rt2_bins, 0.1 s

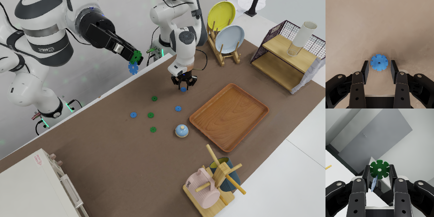R 568 -199 635, 100 5 4, 0 -66 75, 32. L 368 209 19, 2 2 -100, -75 -66 -3, 43. Camera 877 -376 957, -42 36 -83, 65 76 -1

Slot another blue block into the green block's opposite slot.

0 128 128 128 129 128 128 255 128 128 128 128 128 128 133
